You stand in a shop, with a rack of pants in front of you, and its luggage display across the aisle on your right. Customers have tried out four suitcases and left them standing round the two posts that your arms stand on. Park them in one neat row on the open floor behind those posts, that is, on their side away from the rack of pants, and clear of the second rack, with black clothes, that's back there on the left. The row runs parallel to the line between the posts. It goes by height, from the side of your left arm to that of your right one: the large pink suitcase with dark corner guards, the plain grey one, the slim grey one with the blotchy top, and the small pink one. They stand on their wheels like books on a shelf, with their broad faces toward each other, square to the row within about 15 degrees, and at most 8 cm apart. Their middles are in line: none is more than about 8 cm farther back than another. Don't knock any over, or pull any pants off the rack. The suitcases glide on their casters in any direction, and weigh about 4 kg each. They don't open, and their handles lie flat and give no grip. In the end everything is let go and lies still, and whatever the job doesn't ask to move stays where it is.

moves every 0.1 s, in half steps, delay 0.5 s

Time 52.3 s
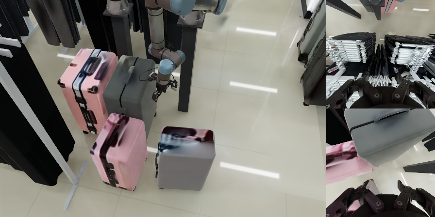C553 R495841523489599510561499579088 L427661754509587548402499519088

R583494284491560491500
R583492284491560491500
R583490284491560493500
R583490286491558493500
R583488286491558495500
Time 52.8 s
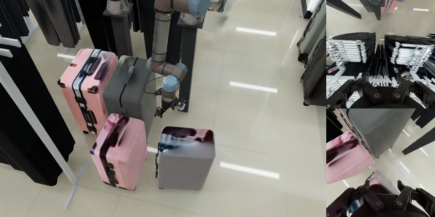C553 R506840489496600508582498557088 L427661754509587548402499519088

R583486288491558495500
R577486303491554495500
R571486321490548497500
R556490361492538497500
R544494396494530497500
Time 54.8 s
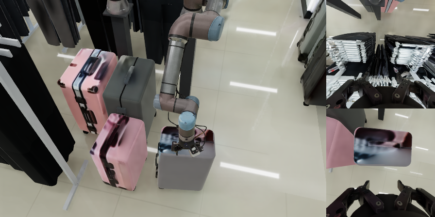C553 R531836421505600496600495497088 L427661754509587548402499519088

R504568504502502500500
R506604505504504500500
R506632505
R506648505
R503646506
R503640508
R502618520
R503600530
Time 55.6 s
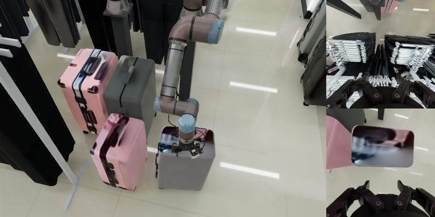C553 R532843421505600497600495496088 L427661754509587548402499519088

R501570540
R500546548
R502528555
R506516555
R510500553500496500500
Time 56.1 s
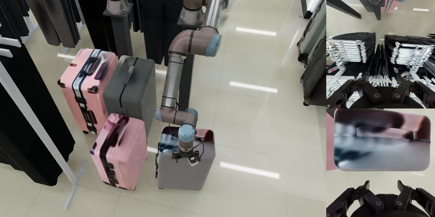C553 R532864423505600497600495495088 L427661754509587548402499519088

R515496558502494500500
R524496575502490500500
R530494588504486500500
R538494605504482500500
R543494620504478500500
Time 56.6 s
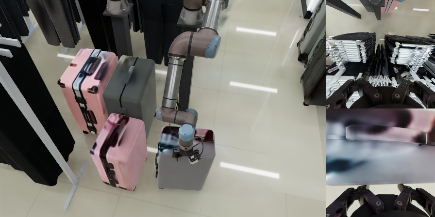C553 R533872430505600498600495495088 L427661754509587548402499519088

R546494628504474500500
R547494632504472500500
R545494632504468500500
R543492632504466500500
R539492631504466500500
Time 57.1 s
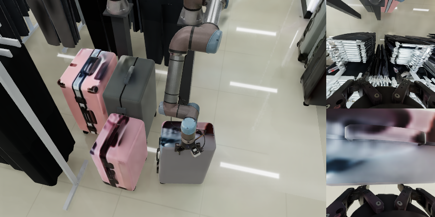C553 R537872442505600500600495501088 L427661754509587548402499519088

R538492629504464500500
R534494629504464500500
R532494628504462500500
R528494626504462502500
R524494626504460502500
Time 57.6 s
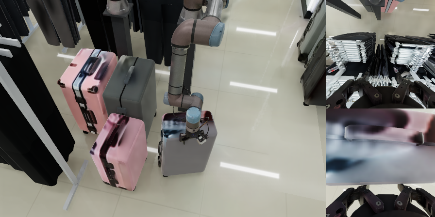C553 R544872463505600503599495516088 L427661754509587548402499519088

R520494625504460502500
R516494623504460502500
R510494622502458502500
R506494621502458502500
R500496621502458502500
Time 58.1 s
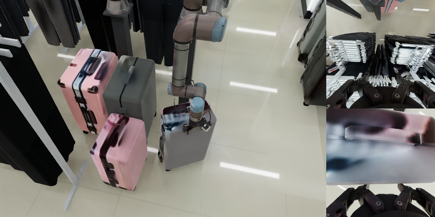C553 R550872483504600506594495534088 L427661754509587548402499519088

R496496620502458502500
R491496618504458502500
R487496617504458502500
R482498619504456502500
R478498620504456502500
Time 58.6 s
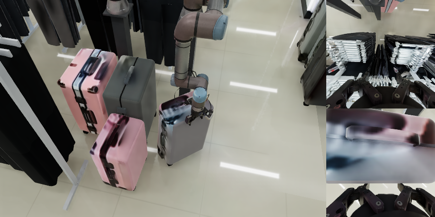C553 R552872502501600509584495553088 L427661754509587548402499519088

R474498618502456502500
R471498615502456502500
R465498613502456502500
R461500610502456502500
R456500606502456502500
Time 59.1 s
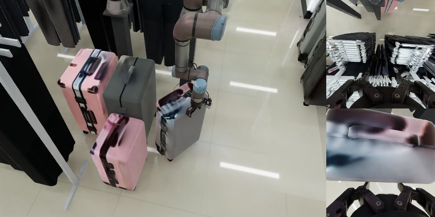C553 R551871519498599510571495571088 L427661754509587548402499519088

R454498603502456504500
R453498593502460504500
R454498585502462504500
R457498574502468502500
R460498564502470502500
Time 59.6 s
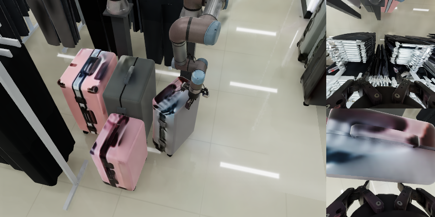C553 R546871537495599510552495585088 L427661754509587548402499519088

R466498552502476502500
R469500543502480502500
R476500532502486502500
R481500524500490500500
R488500515500494500500
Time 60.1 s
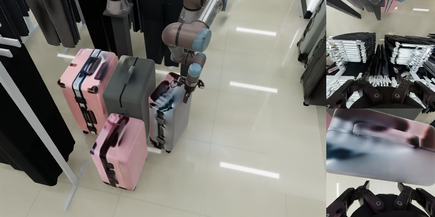C553 R540871550491599509534495594088 L427661754509587548402499519088

R493500509
R496500504
hold
hold
hold
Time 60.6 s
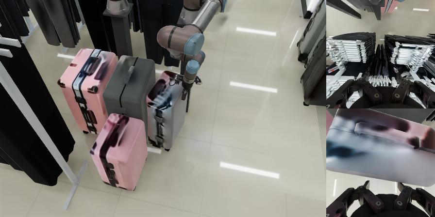C553 R536871556489599509524494597088 L427661754509587548402499519088

hold
hold
R505500507502500500500
R511502511506500499500
R525504527512500497500
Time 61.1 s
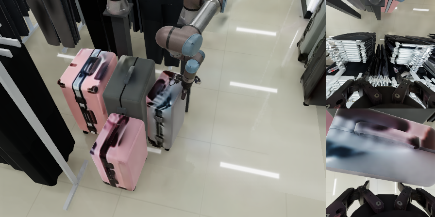C553 R535871557489599508523494597088 L427661754509587548402499519088

R538506541519500496500
R539506545521500496500
R539504545521498496500
R533504544519498496500
R528502539519498496500
R516502538515500496500
R504500537512500497500
R488500533510500497500
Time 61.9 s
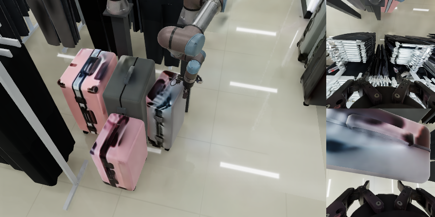C553 R539872562491598515523487596088 L427661754509587548402499519088

R476500530508500499500
R467500524
R462500520
R458500515
R456500513
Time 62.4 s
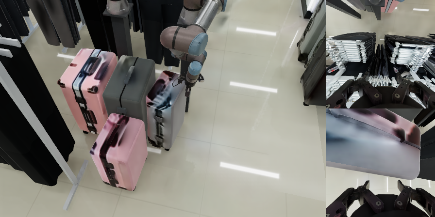C553 R542873568493597524522478595088 L427661754509587548402499519088

R460500512
R467500508
R477500505
R485500504
R494500503
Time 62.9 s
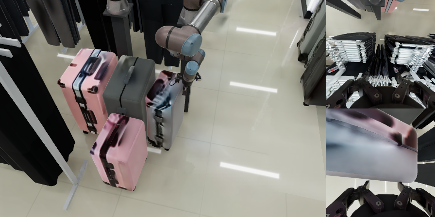C553 R537872571493596526522476594088 L427661754509587548402499519088

hold
hold
hold
hold
R504486498
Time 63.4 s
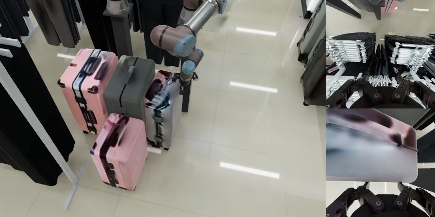C553 R533872572493596527522476594088 L427661754509587548402499519088

R509472495
R516438480498508500500
R520406462498514500500
R506386430496530498500
R487374404496546498500
R464384375494562497500
R444396353494574495500
R428416339494584495500
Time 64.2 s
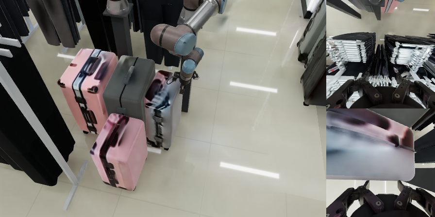C553 R534869572493596527523475594088 L427661754509587548402499519088

R415434327492590497500
R405450324492594497500
R397464323492596497500
R389474326492596499500
R383482328492596499500
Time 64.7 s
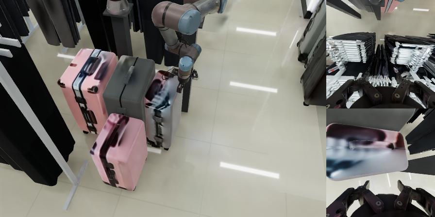C553 R531853558501597526545477586088 L427661754509587548402499519088

R376488331492596501500
R372490334492596501500
R365492340492596501500
R361494345492596501500
R356498355492596503500
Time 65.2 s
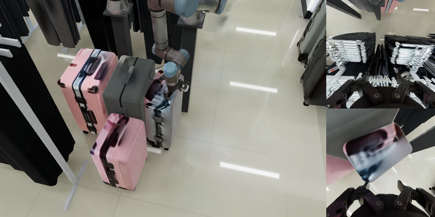C553 R517847532514597518580478556088 L427661754509587548402499519088

R349498360492596503500
R342498367492596503500
R335498374493596505500
R330496386493596505500
R323494395493596505500
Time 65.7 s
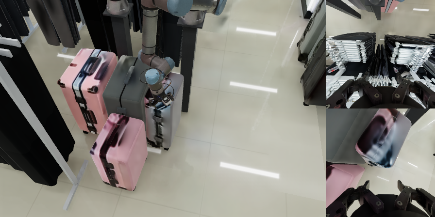C553 R498845508519598506597481511088 L427661754509587548402499519088

R317494409495596506500
R312492418495596506500
R306492434495596507500
R303490447497596508500
R298488467497596508500
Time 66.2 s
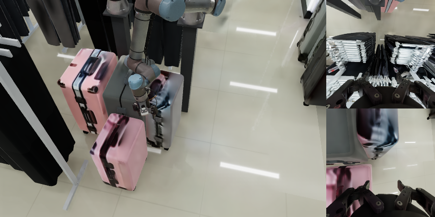C553 R474845488516598493591483463088 L427661754509587548402499519088

R297488483499596508500
R296486505499596508500
R296486521501594508500
R300484540501594508500
R303484554501594508500
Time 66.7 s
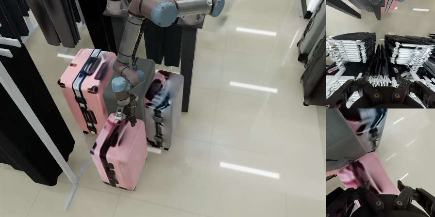C553 R445844477506599485563484424088 L427661754509587548402499519088

R322484562501588506500
R337484566501582506500
R373488556502564504500
R404490545502550504500
R438494531502532502500
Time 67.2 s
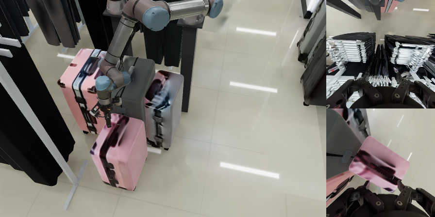C553 R415843478494599485519486403088 L427661754509587548402499519088

R464496518502520500500
R481498510500510500500
R492498503
R496498502
hold
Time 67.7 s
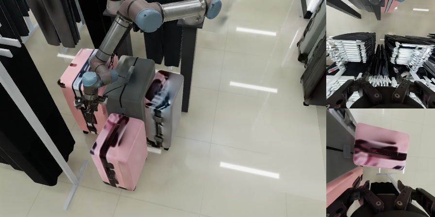C553 R392841486486599490482487403088 L427661754509587548402499519088

hold
hold
hold
R500514500
R500528500500502500500
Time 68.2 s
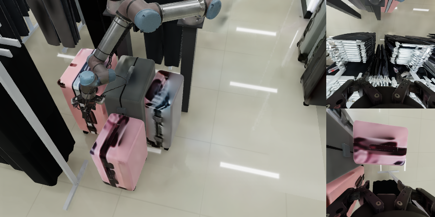C553 R389840488486599491475487404088 L427661754509587548402499519088

R498572504502504500500
R499612508502506500500
R497648510502508500500
R497672512502508500500
R499674510502506500500
R499670508
R507652505
R516636502
R530606497
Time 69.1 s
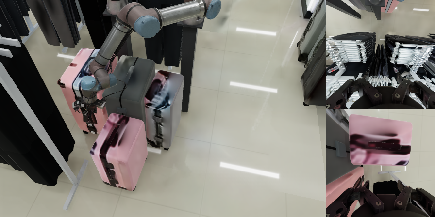C553 R389852489485599491473488404088 L427661754509587548402499519088

R543582491
R552554486
R554534482
R558520472500498500500
R562512465500494498500
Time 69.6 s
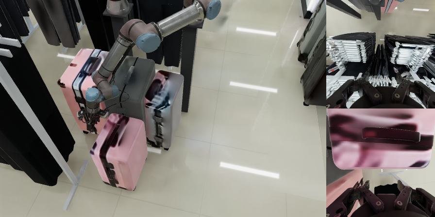C553 R389876490485599492471488405088 L427661754509587548402499519088

R574508448500490496500
R588502432500486496500
R600498415500480496500
R611496406500476496500
R620496401501474494500
